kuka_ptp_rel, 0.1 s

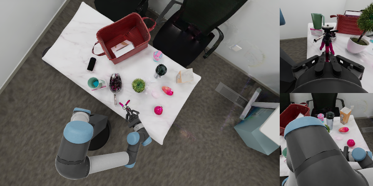R joints -183 -67 115 -83 -55 -162, 336 258 77, -63 62 -47, 67 74 7, 8. Camera 401 364 1154, 0 4 -100, 98 21 1

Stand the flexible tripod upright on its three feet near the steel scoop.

PTP_REL {A1 -0.13, A2 -0.05, A3 0.03, A4 0.05, A5 -0.11, A6 -0.10}
GRIP(0.0)
